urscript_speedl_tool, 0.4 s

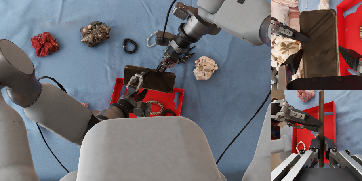R 68 1184 516, -47 81 -34, 19 47 86, 11. L 37 1211 505, 48 42 77, -6 89 -45, 79. Camera 1327, 0 93 36, 100 0 0

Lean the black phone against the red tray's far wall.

speedl(in_tool([-0.001, 0.002, 0.001, 0.00, 0.00, 0.00]), a=5) # right
rq_move(255) # right
speedl(in_tool([-0.002, 0.002, -0.041, -0.02, 0.00, 0.01]), a=5) # left
rq_move(1) # left
